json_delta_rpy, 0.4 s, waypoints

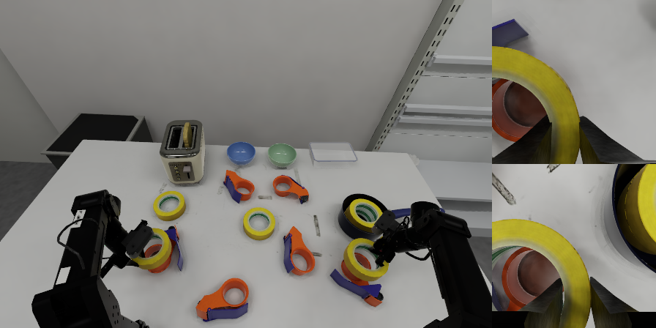R 278 -360 98, 26 26 -93, 69 -72 -1, 22. L 200 351 102, -11 -27 -96, -93 36 1, 21. Camera -65 38 802, 70 2 -72, 4 -100 2

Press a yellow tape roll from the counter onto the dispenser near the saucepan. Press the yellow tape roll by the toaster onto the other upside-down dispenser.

{"right": {"position": {"x": 2.7, "y": 2.0, "z": 1.1}, "rotation": {"roll": 0.8, "pitch": -0.3, "yaw": 0.3}, "grip": 0.00}, "left": {"position": {"x": 1.0, "y": 0.7, "z": -0.6}, "rotation": {"roll": 0.1, "pitch": 0.3, "yaw": 0.1}, "grip": 0.00}}
